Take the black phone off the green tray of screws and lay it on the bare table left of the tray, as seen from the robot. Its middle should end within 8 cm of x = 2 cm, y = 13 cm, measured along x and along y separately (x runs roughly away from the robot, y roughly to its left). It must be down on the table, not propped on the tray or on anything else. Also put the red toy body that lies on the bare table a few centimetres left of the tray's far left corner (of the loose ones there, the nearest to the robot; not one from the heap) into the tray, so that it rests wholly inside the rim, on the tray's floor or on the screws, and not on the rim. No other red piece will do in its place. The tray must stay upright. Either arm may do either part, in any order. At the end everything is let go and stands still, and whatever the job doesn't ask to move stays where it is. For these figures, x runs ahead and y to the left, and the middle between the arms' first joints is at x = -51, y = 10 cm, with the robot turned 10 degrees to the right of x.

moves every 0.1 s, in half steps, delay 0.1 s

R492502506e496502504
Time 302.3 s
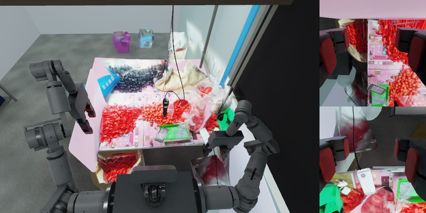C550 R601763362498600500400498496106e653692344 L391714391498600500494500600106e398643337

R473506521500504502500e479504519 L506496504
R444510541500510504500e460508534 L506496504
R415516562502514506500e438510549 L504498502
R390522575502516506500e417510558
R372526582502518504500e399508561
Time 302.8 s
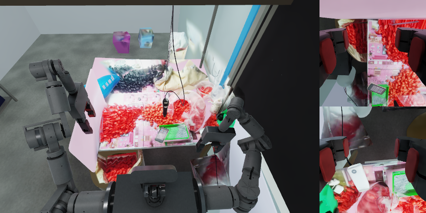C550 R587765372494600500400494505106e644694351 L391713391498600500494500600106e398643337

R360532586504520502500e381504561
R352536585506520498500e365500554
R350538581508518494500e354494543
R352536573512518493500e348490529
R357532567518516491500e347486513
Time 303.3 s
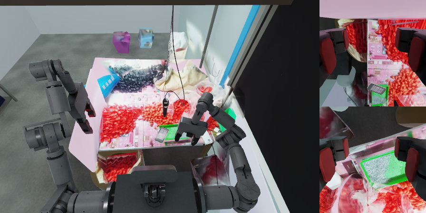C550 R550774393494600506403493524106e612694363 L391713391498600500494500600106e398643337

R367526560521514489500e352482499
R379516552523512489500e361480485
R396506545524510491500e377480476
R412500538524506493500e395480471
R428494531522504493500e413482470
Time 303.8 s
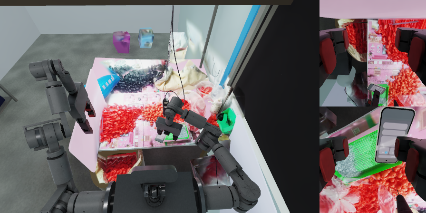C550 R519779407503597525407494535106e579690362 L391713391498600500494500600106e398643337

R447490522518502495500e433486473
R469492513510500496500e461492482
R490496506e480496491
hold
hold
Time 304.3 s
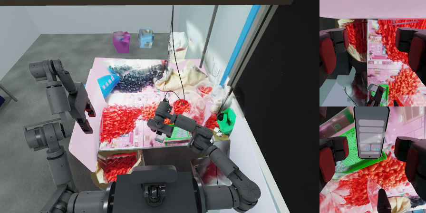C550 R509778412505594534407492536106e566687358 L391713391498600500494500600106e398643337

hold
hold
hold
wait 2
R500508506502498498500
R501516512502494496500
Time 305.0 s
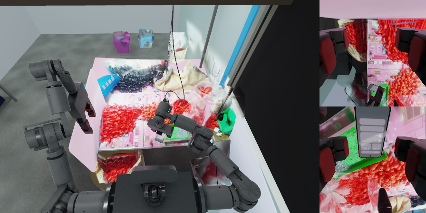C550 R509778412506594535407493536106e566687358 L391713391498600500494500600106e398643337

R501518514504492496500
R501516512504494496500
R500514510
R500514508500496498500
R502514506e502524502
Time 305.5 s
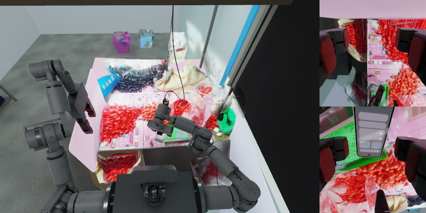C550 R510782415508592537405495532106e566689358 L391713391498600500494500600106e398643337

R502512506e502524502
R500510506502498500500
R500510504
R500508504
R500508504
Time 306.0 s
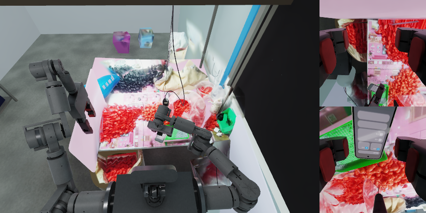C550 R510785416507592538405495529106e566692358 L391713391498600500494500600106e398643337

R500508502
R500508500e496516498
R500506500e496516498
R502508500
R500506500
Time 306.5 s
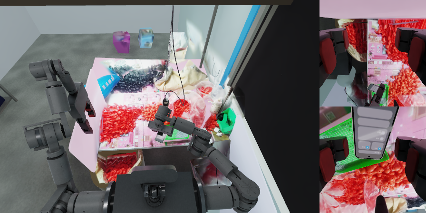C550 R511787417508592538405495530106e566695358 L391713391498600500494500600106e398643337

R500506502
R500504502
R500504500
R500506500
R500506500
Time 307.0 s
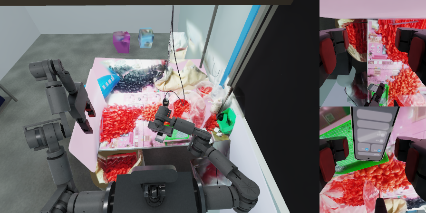C550 R511788417507592538405495530106e566696358 L391713391498600500494500600106e398643337

R500506500
R500504502
R500504502
R500506500
R500504500
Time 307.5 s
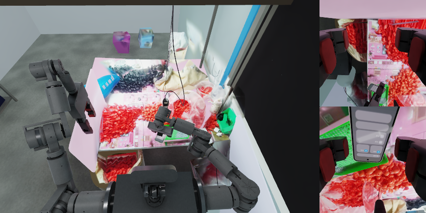C550 R510789417507592538405495530106e566696358 L391713391498600500494500600106e398643337

hold
hold
hold
hold
R498502500500500500495
R500502500500500500495
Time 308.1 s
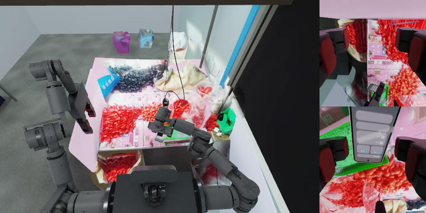C550 R510790417507592538405495530098e566697358 L391713391498600500494500600106e398643337

R500500500500500500489
R500500500500500500489
R500500500500500500489
R500500500500500500489
R500500500500500500489
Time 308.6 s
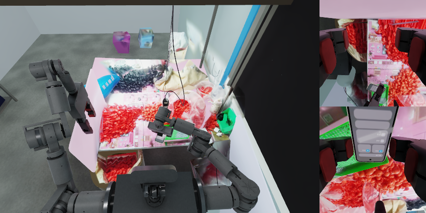C550 R510790417507592538405495530070e566697358 L391713391498600500494500600106e398643337

R500500500500500500489
R500500500500500500489
R500500500500500500489
R500500500500500500489
R500500500500500500489
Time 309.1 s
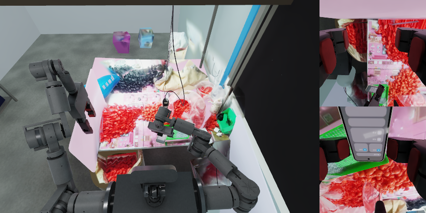C550 R511790417507592538405495530057e566696358 L391713391498600500494500600106e398643337

R500500500500500500495
R500500500500500500495
R500488500500500500495
R500476500500500500505
R500470500
R500470500
R500472500
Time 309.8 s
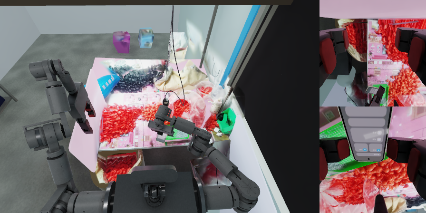C550 R511785418507592539405495530057e566694358 L391713391498600500494500600106e398643337

R500470500
R500470500
R500470500
R500482500
R500494500
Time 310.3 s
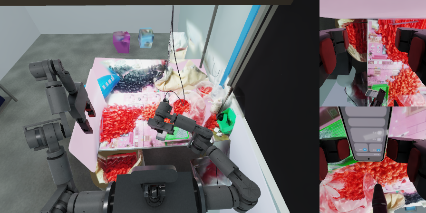C550 R510778418507592538405495530057e566688358 L391713391498600500494500600106e398643337

hold
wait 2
R494502502500496500500e498496498
R478508501500486500500e498500500
R456514502500474500500e498508500
R436520501500464502500e496514500
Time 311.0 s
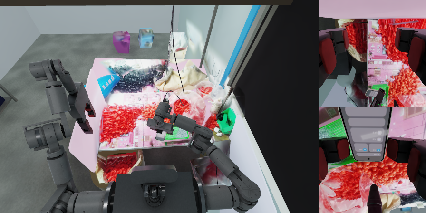C550 R507779417505592539403495523057e566688358 L391713391498600500494500600106e398643337

R416522498500454502500e498520500
R404524496502446502500e498524500
R392522491506440504500e500532502
R388520487508438504500e500534500
R385514483510438504500e498530498
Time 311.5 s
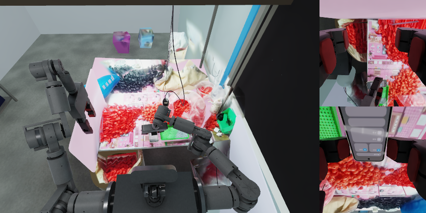C550 R485785417485591539403494477057e566693358 L391713391498600500494500600106e398643337

R389510481514440505500e498528498
R393504477516442505500e500530498
R403498473514448505500e498526498
R415496474514456507500e500524498
R429494477514464507500e500528498
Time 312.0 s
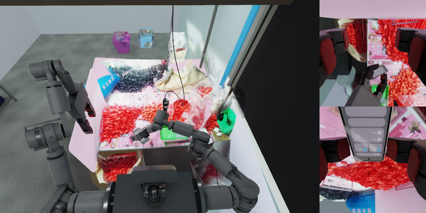C550 R457786411462585536428496431057e566699358 L391713391498600500494500600106e398643337

R449494484510472504500e498518498
R470496491506484502500e498508498
R488498495502494500500e498502500
hold
hold
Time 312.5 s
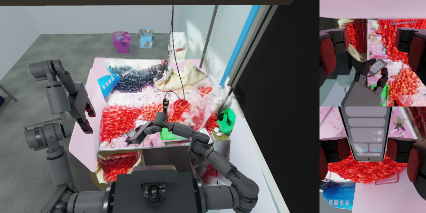C550 R448785408453582533441499419057e566702358 L391713391498600500494500600106e398643337

hold
hold
R500524502e502520498
R500570502e502554494
R500584498e502562490
R502546498e502536494
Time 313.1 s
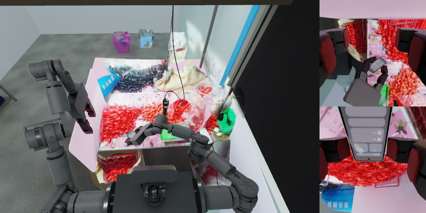C550 R447793408453582533441499419057e565706357 L391713391498600500494500600106e398643337

R500510500
hold
hold
hold
R500500500500500500540
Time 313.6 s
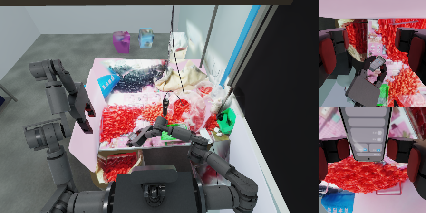C550 R448797408454582533441499420057e566710356 L391713391498600500494500600106e398643337

R500500500500500500540
R498500500500500500540
R500500500500500500516
R500500500500500500508
R496504498
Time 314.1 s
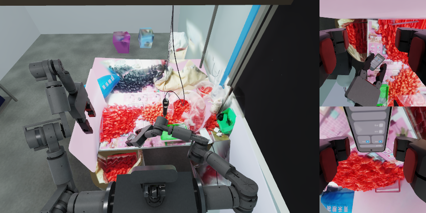C550 R447796408453582533441499419106e566710357 L391713391498600500494500600106e398643337

hold
hold
hold
R504490498
R506478496
R508472494
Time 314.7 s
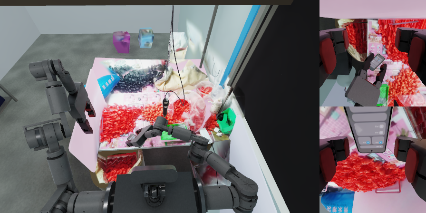C550 R448795408453582533441499419106e566710357 L391713391498600500494500600106e398643337

R508472494e504510500
R508474496e502512498
R508474496
R506482496
R502492500
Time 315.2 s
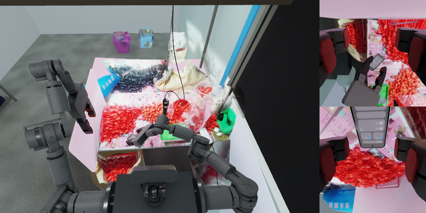C550 R450789406453582533441499419106e567709357 L391713391498600500494500600106e398643337

hold
hold
hold
R504498506498504502500e502498500
R515494525494516504500e504496502
R528488549490532508500e504494502
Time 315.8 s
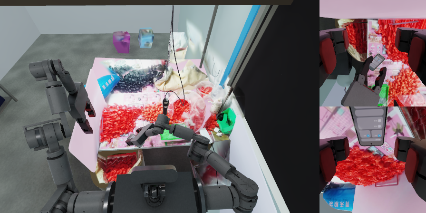C550 R450787407453582533439497421106e567709357 L391713391498600500494500600106e398643337

R543482572485546511500e508492504
R554478585483556517500e510490506
R562478589481564519500e512488507
R570480591479568521500e510486504
R574482586479566521500e510486504
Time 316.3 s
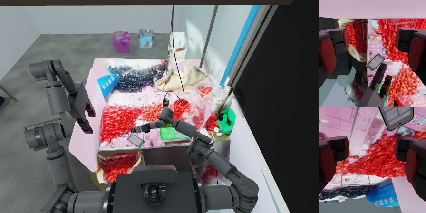C550 R463783427460582542411477459106e569706358 L391713391498600500494500600106e398643337

R573486575479564521500e510486504
R569488563481558519500e510488504
R558490549485550517500e510490504
R544494536489538514500e510494504
R527496521494522508500e506498502
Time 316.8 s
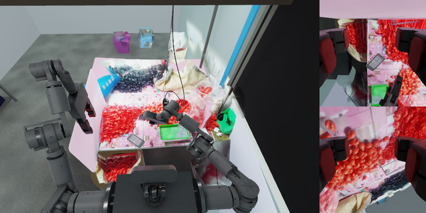C550 R479779443468583546410459512106e571703359 L391713391498600500494500600106e398643337

R512498509498508504500e504500502
hold
hold
hold
hold
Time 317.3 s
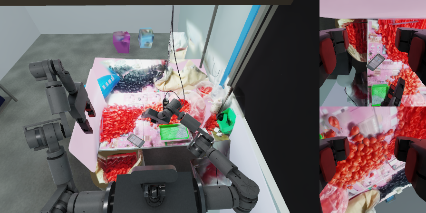C550 R483779445470583547412457520106e572703360 L391713391498600500494500600106e398643337

R500512500
R502522500
R504528500
R502528502e508488504
R500526500e508480506
R498522500
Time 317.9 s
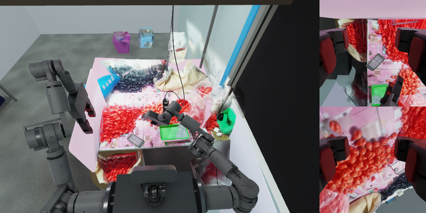C550 R482785445469583547412457519106e574704360 L391713391498600500494500600106e398643337

R498518494
R496512490
R500510490498508502500e500498500
R500506494496514506500e500496500
R504502496493520512500
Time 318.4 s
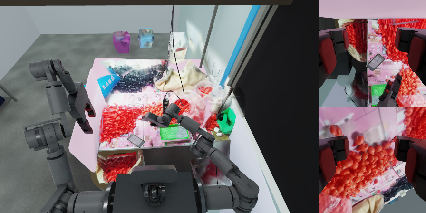C550 R482789443470583547413456523106e575704361 L391713391498600500494499600106e398643337

R508500500491524514500
R510500500489526514500
R508498500489526516500
R508498500491526516500
R512500501491528516500
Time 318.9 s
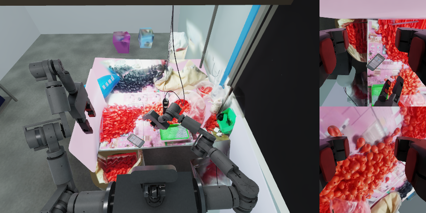C550 R484788443470583547427448545106e576705361 L391713391498600500494499600106e398643337

R512502501489528516500
R510502500489528516500e512498505
R510502498491528516500
R510502496491528516500
R500502494494518510500
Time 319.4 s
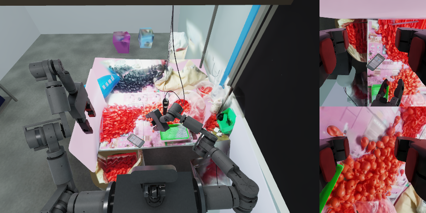C550 R487788443470583547450444566106e579706362 L391713391498600500494499600106e398643337

R490502492496510506500
R486502491
R481502487
R479500487
R479500487e486486497
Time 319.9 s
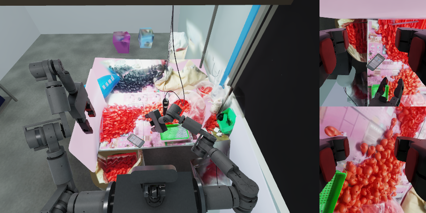C550 R483788441470583547457444571106e577707361 L391713391498600500494499600106e398643337

R481500487e486486497
R481498487
R486500491
R494492498500496498500
R500482502502494496500
